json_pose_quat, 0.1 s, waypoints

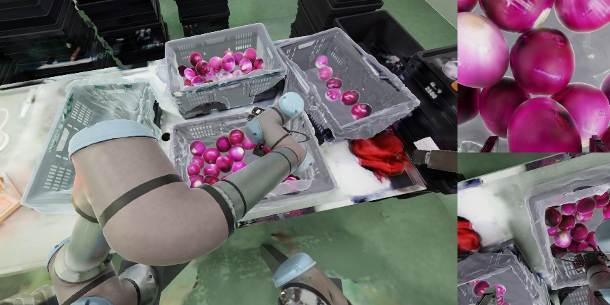R 374 -365 558, 47 3 -88, 1 100 4, 88. L 650 -119 119, 20 18 -96, -49 87 6, 88. Camera 256 -14 835, 36 5 -93, 7 -100 -3
{"right": {"position": [0.374, -0.365, 0.558], "rotation": [0.241, 0.009, 0.970, 0.016], "gripper": 0.088}, "left": {"position": [0.650, -0.119, 0.119], "rotation": [0.121, -0.246, 0.960, 0.062], "gripper": 0.088}}

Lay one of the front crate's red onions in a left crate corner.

{"left": {"position": [0.650, -0.116, 0.109], "rotation": [0.121, -0.246, 0.960, 0.061], "gripper": 0.048}}
